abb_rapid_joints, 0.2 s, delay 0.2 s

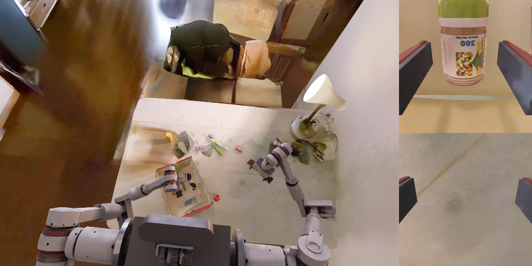R joints 140 -62 -116 -112 50 133 82, 391 -322 119, 14 -6 -99, -64 -77 -5, 77. L joints -103 -99 159 -120 -12 131 -14, 291 82 54, 1 -2 -100, -89 -46 1, 55. Camera 13 -46 1262, 45 3 -89, 9 -100 1
T_ROB_R: MoveAbsJ [139.8,-62.3,-115.7,-111.6,49.6,133.3,82.3], vmax, fine, tool0;
T_ROB_R: g_MoveTo 76.6;
T_ROB_L: MoveAbsJ [-102.8,-99.1,158.7,-120.3,-11.6,131.2,-13.9], vmax, fine, tool0;
T_ROB_L: g_MoveTo 54.9;

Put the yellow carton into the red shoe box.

T_ROB_R: g_MoveTo 78.1;
T_ROB_L: MoveAbsJ [-108.2,-108.9,149.5,-119.5,-10.9,143.3,-18.3], vmax, fine, tool0;
T_ROB_L: g_MoveTo 56.5;
